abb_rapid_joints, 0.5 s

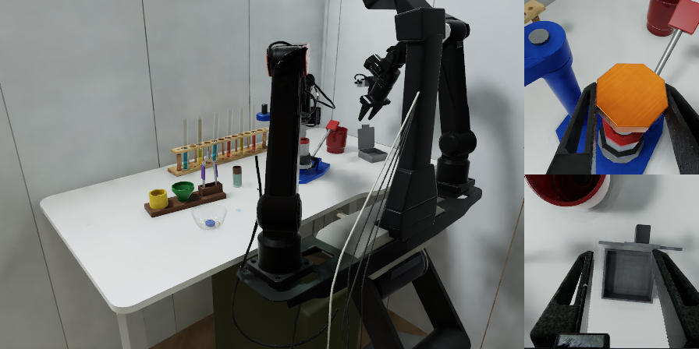R joints -11 102 -60 16 4 -4, 370 -388 144, 46 -3 -89, -10 -99 -2, 40. L joints -48 118 -58 -44 2 3, 357 -65 194, 63 -70 -34, -74 -67 0, 42. Camera -496 756 501, 73 -57 -39, -61 -79 0
T_ROB_R: MoveAbsJ [-11.2,102.1,-59.9,15.7,4.1,-4.5], vmax, fine, tool0;
T_ROB_R: g_MoveTo 40.4;
T_ROB_L: MoveAbsJ [-48.1,118.2,-58.1,-43.8,1.7,2.8], vmax, fine, tool0;
T_ROB_L: g_MoveTo 42.1;

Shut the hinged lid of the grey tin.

T_ROB_R: MoveAbsJ [-11.9,105.8,-63.1,17.5,1.7,-1.8], vmax, fine, tool0;
T_ROB_R: g_MoveTo 39.6;
T_ROB_L: g_MoveTo 29.9;
